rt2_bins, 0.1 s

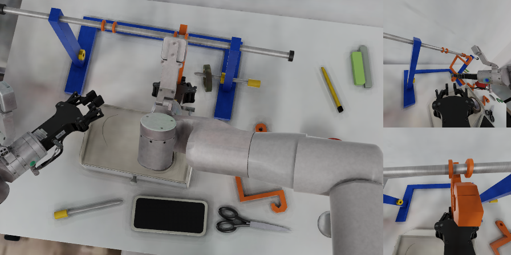R 487 90 105, 70 -3 -71, -4 -100 0, 14. L 406 247 163, 77 -61 -18, -47 -74 48, 18. Camera 129 14 1100, 25 3 -97, 13 -99 0

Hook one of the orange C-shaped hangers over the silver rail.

0 131 127 129 128 128 128 255 128 128 128 128 128 128 195
